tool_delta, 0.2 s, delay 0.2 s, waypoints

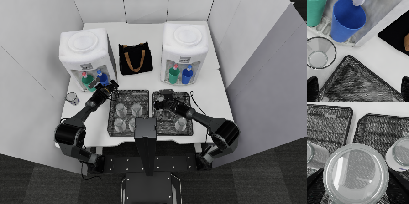R 59 910 474, -28 81 51, 96 20 19, 66. L -271 893 567, -6 74 67, 77 -39 50, 99. Camera 1091, 1 88 47, 100 -1 0

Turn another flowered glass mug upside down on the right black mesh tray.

R453532565481484487489 L519437569543491505501
